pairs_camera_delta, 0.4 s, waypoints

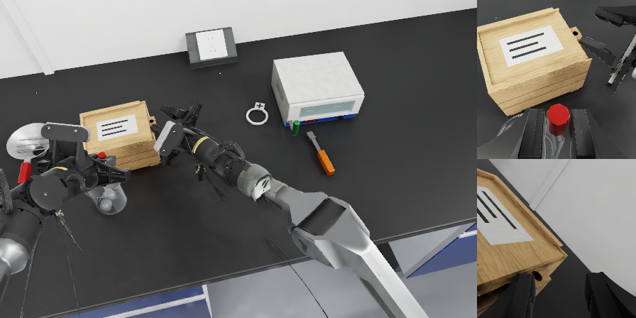R -183 -94 874, -74 -51 45, 48 -86 -18, 33. L -265 3 710, 11 -27 96, 99 11 -8, 15. Camera 778, 0 -57 -82

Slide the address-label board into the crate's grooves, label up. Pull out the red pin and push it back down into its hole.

R: position x=+112 y=-72 z=+4 rotation rx=+0.4 ry=+4.3 rz=+5.5 grip=+1 | L: rotation rx=+0.0 ry=+0.0 rz=-0.1 grip=-15
